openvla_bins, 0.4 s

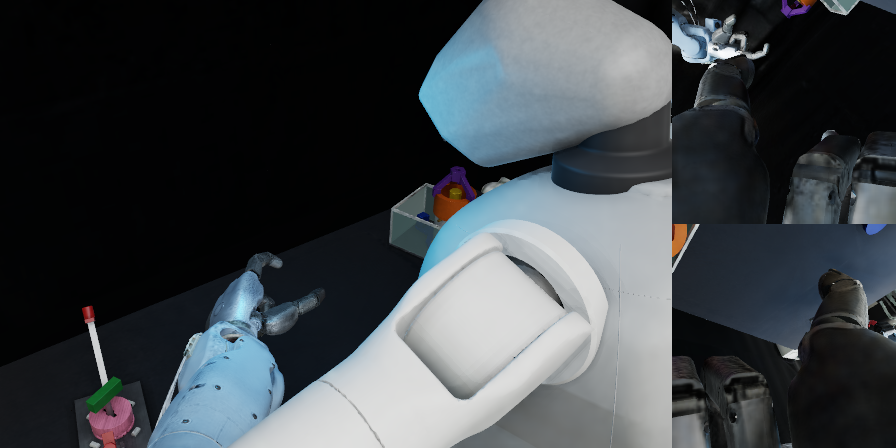R 264 -148 1167, -23 93 30, 70 37 -61, 92, tips -67 -40 198, -69 -147 199, -27 -76 98, -7 -80 92, 11 -87 83. L -59 91 892, 62 -4 78, -72 -41 56, 75, tips -59 54 199, -60 143 200, -22 76 100, -3 78 94, 16 85 83. Camera 797, 0 -84 -55

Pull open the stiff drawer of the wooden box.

132 151 138 133 130 122 255 128 128 128 128 128 128 128 128 128 128 128 128 128 128 128 128 128 128 128 128 128 203 128 128 128 128 128 128 128 128 128 128 128 128 128 128 128
